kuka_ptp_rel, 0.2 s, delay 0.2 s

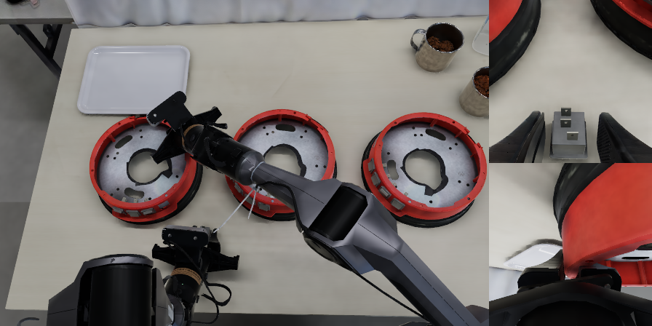R joints 54 147 -121 -20 25 26, 402 223 60, 51 48 -71, -69 72 0, 11. L joints -83 112 -10 -72 -51 -8, 186 149 21, 76 -6 -65, -9 -100 -1, 37. Camera 0 1 853, 38 8 -92, 6 -100 -7

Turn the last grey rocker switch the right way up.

R: GRIP(0.0)
L: PTP_REL {A1 0.66, A2 0.11, A3 -0.14, A4 0.37, A5 -0.12, A6 0.02}
L: GRIP(36.8)
